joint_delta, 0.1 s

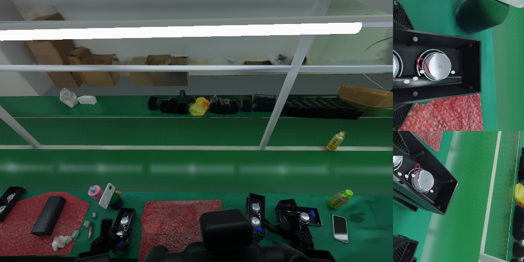R joints 63 -7 -45 -161 -29 42 29, 262 -324 214, 78 23 -58, 27 -96 -2, 108. L joints 53 32 50 -123 27 45 -36, 244 531 93, 61 -9 -79, -15 -99 0, 93. Camera -75 70 1246, 69 0 -73, -3 -100 -3

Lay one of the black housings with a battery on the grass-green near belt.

L502502520478511524497488
